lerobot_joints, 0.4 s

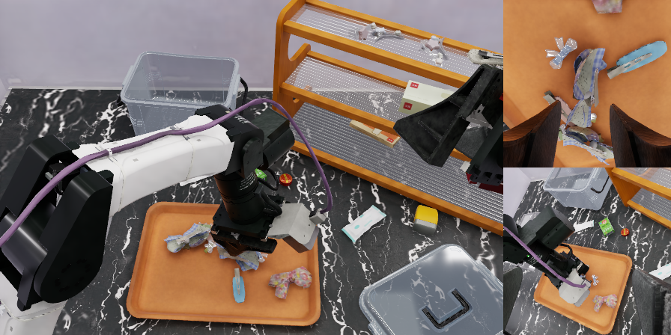R joints 5 47 63 -30 -21 27, 261 -205 362, 88 43 -21, 28 -82 -49, 92. L joints -43 124 101 -64 14 70, 304 16 59, -11 -22 -97, -92 39 2, 39. Camera -115 -3 734, 65 0 -76, 1 -100 0
{"right_j1.pos": 4.8, "right_j2.pos": 46.9, "right_j3.pos": 63.4, "right_j4.pos": -29.8, "right_j5.pos": -21.1, "right_j6.pos": 26.5, "right_grip.pos": 100, "left_j1.pos": -42.6, "left_j2.pos": 123.7, "left_j3.pos": 100.9, "left_j4.pos": -63.7, "left_j5.pos": 13.7, "left_j6.pos": 70.1, "left_grip.pos": 43}

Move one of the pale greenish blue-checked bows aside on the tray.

{"right_j1.pos": 4.8, "right_j2.pos": 46.9, "right_j3.pos": 63.4, "right_j4.pos": -29.8, "right_j5.pos": -21.1, "right_j6.pos": 26.5, "right_grip.pos": 100, "left_j1.pos": -42.7, "left_j2.pos": 124.6, "left_j3.pos": 96.8, "left_j4.pos": -58.7, "left_j5.pos": 11.3, "left_j6.pos": 68.7, "left_grip.pos": 43}
